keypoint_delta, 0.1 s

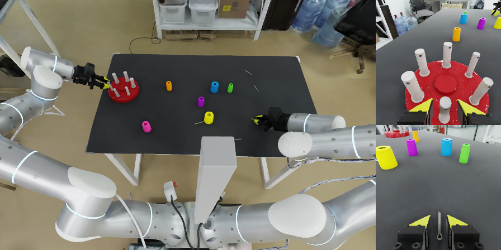R 350 949 575, -59 63 50, 65 1 76, 19. L -453 893 780, 71 68 18, 24 0 -97, 30. Camera 969, -1 87 50, 100 1 0

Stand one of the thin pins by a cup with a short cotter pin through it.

R500502502503500503497500497 L506503501499500504501500496
